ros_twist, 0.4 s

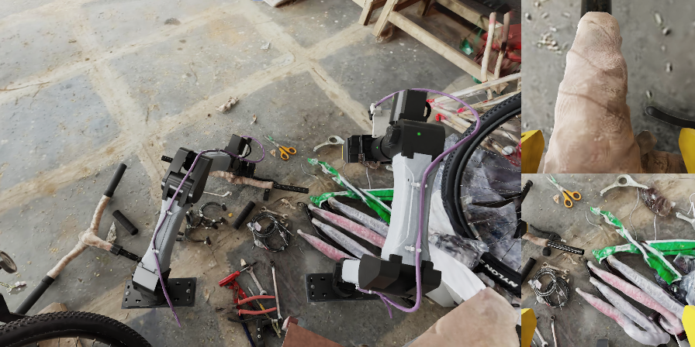R 277 -317 488, 47 0 -88, -3 -100 -1, 93. L 494 46 60, 40 -13 -91, -28 -96 1, 87. Camera -130 -30 1123, 49 -1 -87, -3 -100 -1

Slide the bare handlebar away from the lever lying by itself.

right_twist: {linear: {x: 0.000, y: 0.000, z: 0.000}, angular: {x: 0.00, y: 0.00, z: 0.00}}
right_gripper: {position: 0.093}
left_twist: {linear: {x: 0.002, y: 0.000, z: 0.001}, angular: {x: 0.00, y: 0.00, z: 0.00}}
left_gripper: {position: 0.086}
